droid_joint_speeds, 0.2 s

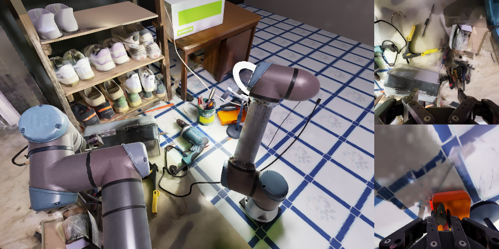R joints 33 -58 88 -106 -68 -123, 526 -631 75, 19 41 -89, -90 44 0, 27. L joints 73 -125 113 -104 -82 -15, 378 320 414, 46 0 -89, 0 100 0, 87. Camera -133 232 961, 58 -37 -72, -54 -84 0

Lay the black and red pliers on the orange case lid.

[0.07, 0.02, -0.02, 0.12, -0.12, -0.39, 1.00, 0.00, 0.00, 0.00, 0.00, 0.00, 0.00, 0.00]
